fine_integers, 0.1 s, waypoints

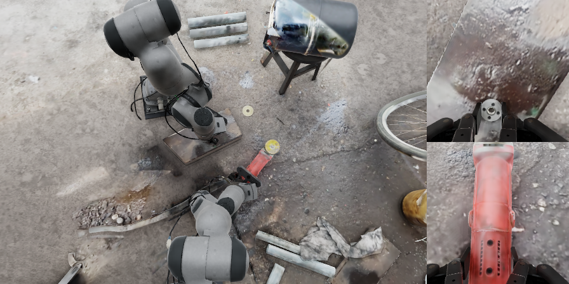R 269 -3 28, 38 33 -87, 65 -76 0, 53. L 112 218 74, 0 2 -100, 71 -71 -1, 29. Camera 88 -129 1465, 4 23 -97, 98 -18 0
26861,-252,2814,-26960,-9874,-7242,5346,11230,21787,7366,-28841,-11958,-185,2863

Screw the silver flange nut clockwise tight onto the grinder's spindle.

26847,-306,2815,-26985,-9950,-7231,1346,17664,17964,12259,-28108,-14226,-200,40
